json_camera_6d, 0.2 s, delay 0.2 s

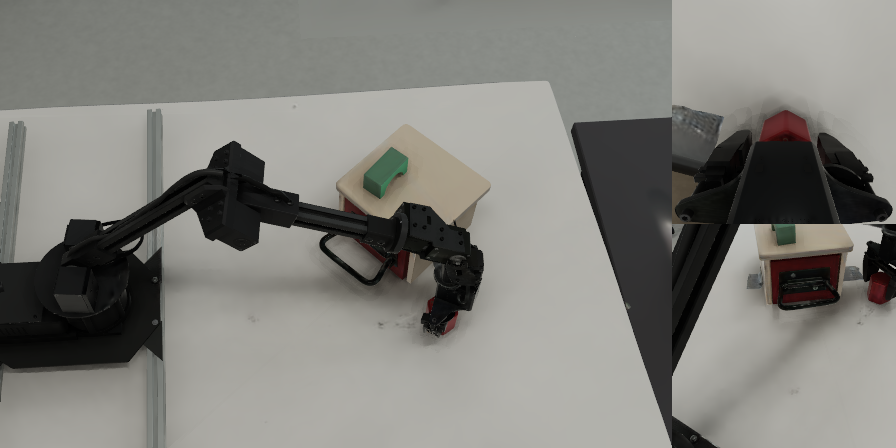R 139 112 1125, 1 54 84, -41 77 -48, 55. Camera 1043, 0 -54 -84
{"arm": {"position": [0.139, 0.112, 1.125], "rotation": [0.910, 0.343, -0.232, -0.414, 0.771, -0.484], "gripper": 0.055}}

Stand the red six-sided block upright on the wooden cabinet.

{"arm": {"position": [0.138, 0.115, 1.129], "rotation": [0.913, 0.343, -0.219, -0.407, 0.770, -0.491], "gripper": 0.000}}
